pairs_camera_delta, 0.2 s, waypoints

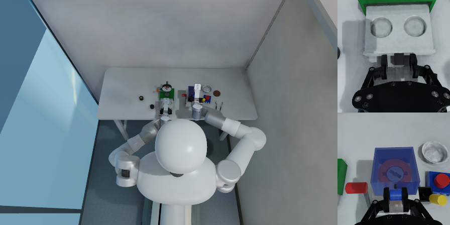R 180 -115 1383, 4 -46 89, 100 5 -2, 18. L -20 -24 1460, 2 -38 92, 100 3 -1, 32. Camera 1303, 0 -47 -89

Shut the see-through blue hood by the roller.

R: position x=+0 y=+9 z=+6 rotation rx=+0.0 ry=-0.1 rz=+0.1 grip=-4 | L: position x=+2 y=+1 z=+0 rotation rx=-0.1 ry=+0.9 rz=+0.1 grip=-1
